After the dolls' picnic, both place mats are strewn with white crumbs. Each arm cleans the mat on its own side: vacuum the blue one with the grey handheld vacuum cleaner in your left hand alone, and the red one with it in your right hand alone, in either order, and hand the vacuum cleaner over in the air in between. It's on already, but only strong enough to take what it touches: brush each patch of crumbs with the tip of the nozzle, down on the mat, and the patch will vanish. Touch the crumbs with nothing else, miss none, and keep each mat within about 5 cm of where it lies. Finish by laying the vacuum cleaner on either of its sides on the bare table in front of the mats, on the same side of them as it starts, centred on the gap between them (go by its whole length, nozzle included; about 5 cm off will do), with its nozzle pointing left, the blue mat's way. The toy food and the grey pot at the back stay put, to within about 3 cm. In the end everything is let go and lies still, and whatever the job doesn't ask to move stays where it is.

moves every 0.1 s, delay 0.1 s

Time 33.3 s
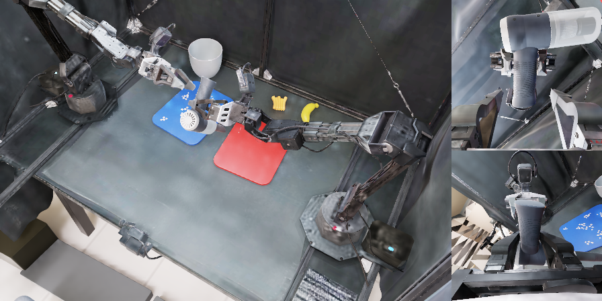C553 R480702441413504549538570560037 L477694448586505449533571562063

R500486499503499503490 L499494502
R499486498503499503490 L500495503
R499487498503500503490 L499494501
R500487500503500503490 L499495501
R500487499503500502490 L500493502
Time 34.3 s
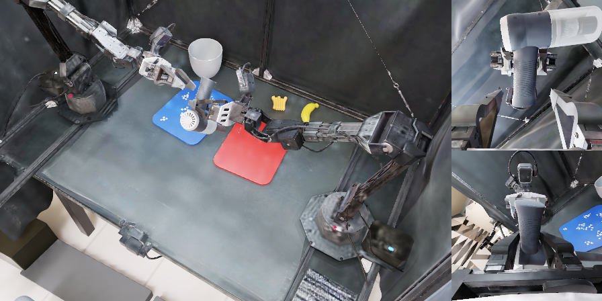C553 R480702441413505549538570561037 L478694448586504449533571562063

R499487499502500503490 L523491489497499496500
R499486498503499503490 L524493487499500497500
R498487497503499502490 L523493485
R499486498503499503490 L518493487
R499485499503499503490 L513494489
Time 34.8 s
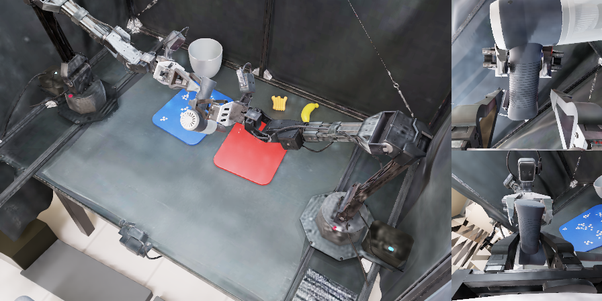C553 R480702441413505550538570560037 L489693444587501451534572560063

R499486498503499503490 L506493494
R499488499503499503490 L501494496
R499485498503500503490 L498493497500501498460
R500487499502500503490 L498494497500501498460
R499487498503499503490 L498496498500500499460
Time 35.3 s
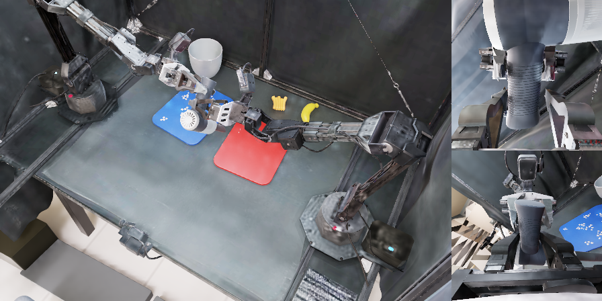C553 R480702441413504550538570560037 L492692442587500450534572560045

R499486498503499503490 L498498499500500500460
R499486497503499503490 L498497499500500499460
R499485498503499503490 L498496500500500499460
R499485498503499503490 L499497500
R499487498503499503490 L498498500
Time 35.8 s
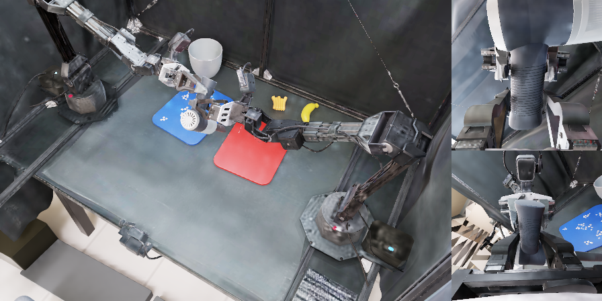C553 R480702442413505549538570560037 L491692442587500450534572560041

R499487498503499503490 L498497500
R499486498503499503490 L499497499
R499486497503499503490 L498497499
R499486498503499503490 L498498499
R499485497503499503490 L498496499
R499485498503499503490 L498497499
R499487498503499503490 L499496500
R499486498503500503490 L499498500
R499485497503500503490 L498497499
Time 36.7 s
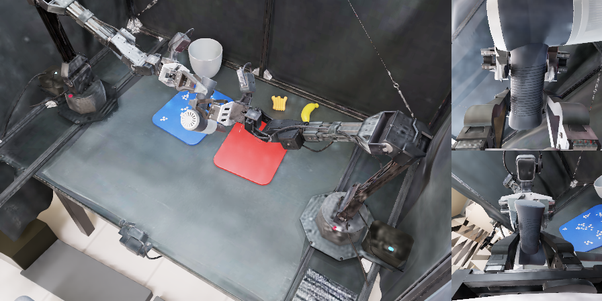C553 R480702442413504549538570560037 L491692442587500450534572560041

R499487497503499502490 L498496499
R499486498503499503490 L498497499
R499487498503499503490 L498497500
R499487498503499503526 L498497500
R499487498503499503526 L498497499
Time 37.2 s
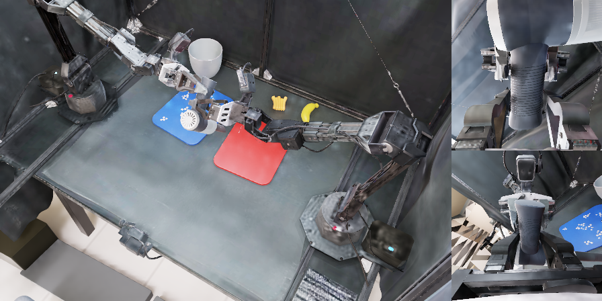C553 R480702441413504549538570560039 L491692442587500450534572560041

R499487498503499503522 L498497499
R499487498502499502505 L498494500
R499488498 L498496500
R499488498 L498495500
R499487499502500502500 L498494500
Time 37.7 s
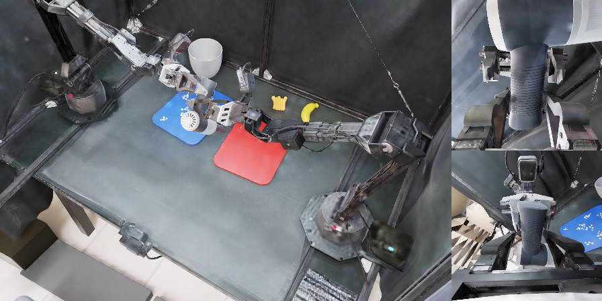C553 R480701441413504549537570561061 L492693442587501450534572561041

R504486496502500503500 L498493500
R509485492503499503500 L497493500
R522485487503499502500 L495494501
R532488484502500501500 L494494503
R544486490502503501500 L484493502501501498490
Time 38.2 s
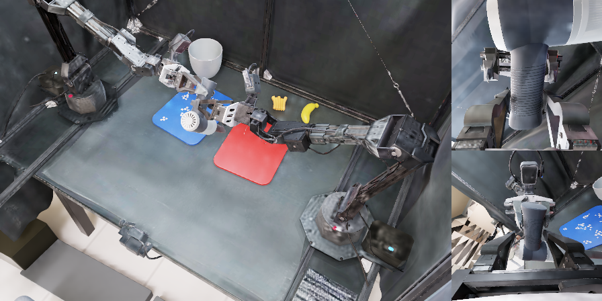C553 R485699439413503549537570561061 L492693442587501450534572561041

R551485497501506501500 L475491501502502498490
R558483506501510501500 L456487495506505496490
R560484510501512500500 L443487488509508494490
R563487511501514500500 L445494487509508494490
R564489509502515499500 L454504490507507496490
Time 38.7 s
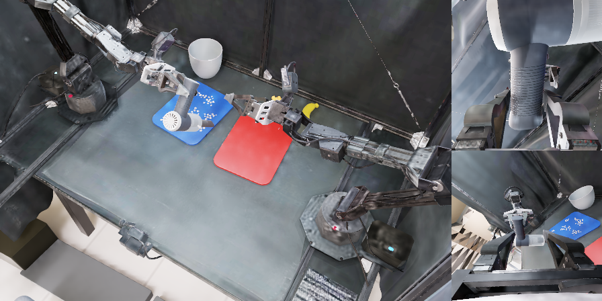C553 R505694439419502558542571557061 L480692440585503447538566565041

R565495506501517499500 L473513497503504498490
R565497504501518498500 L487517500
R561500502501518499500 L495514502
R557503500501518499500 L498511501
R543504499501514498500 L498506501
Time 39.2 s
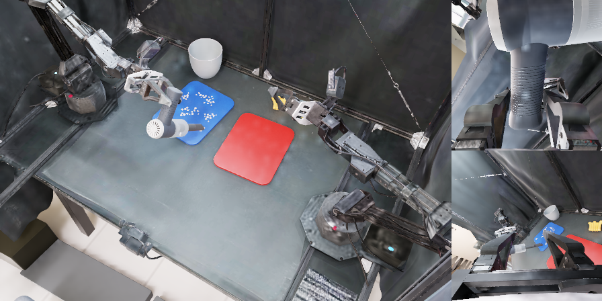C553 R537691441439501579556571543061 L468698437581505441544560566041

R530503499501510498500 L498502501
R514502499501505498500 L498500501
R506501500 L499499501
hold
L498499501
